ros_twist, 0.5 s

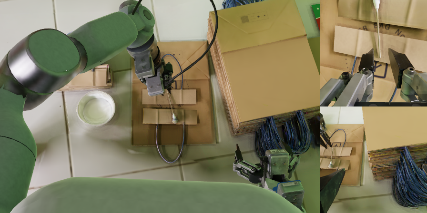R 288 -219 219, 78 10 -61, 14 -99 2, 101. L 458 4 41, -23 -29 -93, -22 95 -24, 20. Camera 91 3 1196, 27 1 -96, 5 -100 0

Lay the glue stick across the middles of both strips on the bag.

right_twist: {linear: {x: 0.000, y: 0.000, z: 0.000}, angular: {x: 0.00, y: 0.00, z: 0.00}}
right_gripper: {position: 0.101}
left_twist: {linear: {x: -0.056, y: 0.005, z: 0.131}, angular: {x: 0.47, y: -0.50, z: 0.10}}
left_gripper: {position: 0.063}
